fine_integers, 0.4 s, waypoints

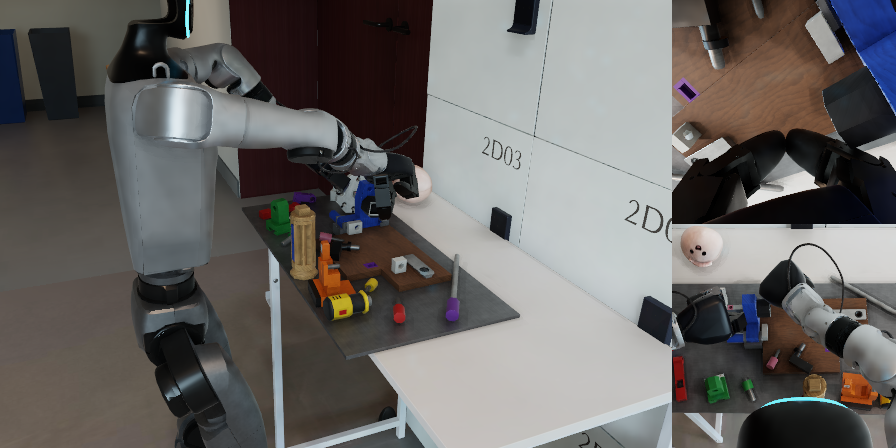R 389 25 66, 6 -24 -97, 57 81 -17, 0, tips -13 84 122, -12 91 121, -50 44 58. L 357 167 82, 59 2 -81, 2 -100 -1, 9, tips 6 76 120, 9 92 126, 46 41 54. Camera -90 -920 514, 34 85 -40, 93 -37 1
38929,2494,6590,8798,28665,-3276,0,-1274,8355,12169,-1217,9138,12066,-5023,4394,5847,35694,16656,8151,-29715,-214,-9617,882,645,7602,12042,864,9172,12623,4602,4051,5415

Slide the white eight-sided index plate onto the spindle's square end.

38929,2469,6583,8806,28662,-3298,0,-1272,8371,12160,-1219,9143,12068,-5022,4395,5839,35421,16306,8402,-29709,55,-9648,0,646,7600,12042,867,9183,12628,4602,4051,5412
